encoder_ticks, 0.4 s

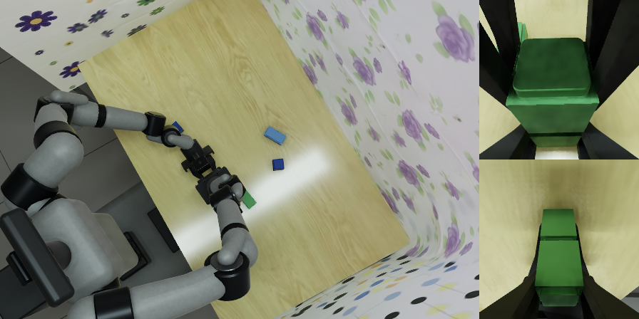R joints -76 12 -120 -82 -118 -11 10, 313 4 74, -1 37 -93, -100 0 1, 31. L joints -5 44 -47 -91 5 -17 -44, 313 7 18, 0 -89 -46, -100 1 0, 31. Camera 321 -143 1512, 6 10 -99, 82 -57 0
1186,2184,682,1110,702,1923,2158,31,1987,2549,1515,1015,2108,1859,1553,31

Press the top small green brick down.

1196,2179,680,1120,699,1922,2158,19,1990,2548,1515,1018,2107,1855,1553,19
